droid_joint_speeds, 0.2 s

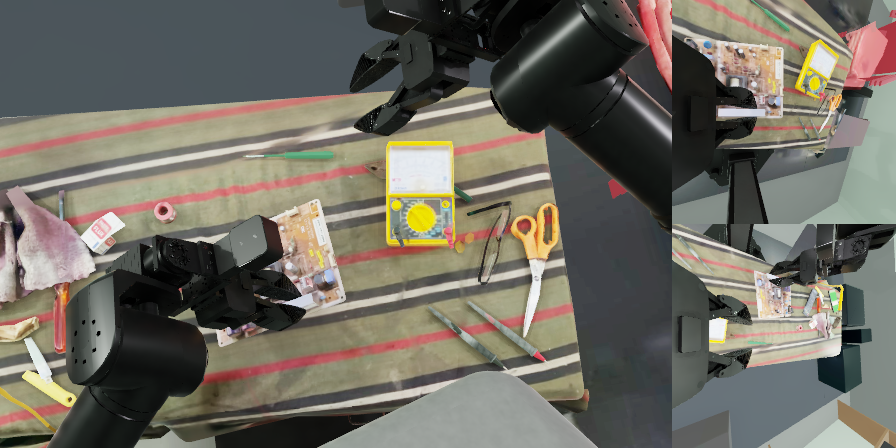R joints -58 -32 49 -95 -3 51 76, 522 -57 227, 4 57 -82, 100 -7 0, 45. L joints -9 31 -31 -126 -26 59 -86, 306 60 98, -11 -59 -80, -98 -8 20, 14. Camera 173 28 994, 25 -4 -97, -16 -99 0

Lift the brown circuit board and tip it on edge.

[0.00, 0.00, 0.00, 0.00, 0.00, 0.00, 0.00, 0.50, 0.14, -0.27, 0.62, -0.02, 0.60, 0.35, 0.30, 1.00]
